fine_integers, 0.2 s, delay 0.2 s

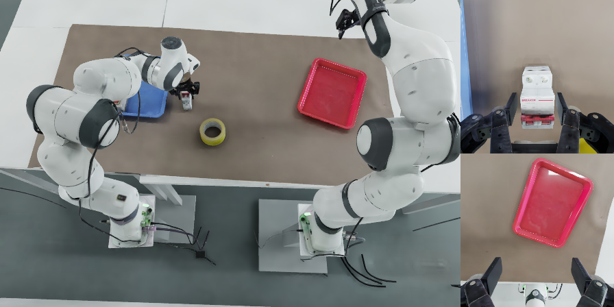R 547 -411 386, -3 -1 -100, 2 -100 1, 88. L 497 204 42, 0 -1 -100, 9 -100 1, 55. Camera -183 -6 1142, 35 0 -94, 4 -100 2
54717,-41051,38634,31320,361,-417,8816,49670,20435,4150,31335,1381,21,5517

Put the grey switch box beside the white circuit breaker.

54716,-41054,38637,31319,360,-417,8810,49625,20675,4199,31353,1374,20,6103
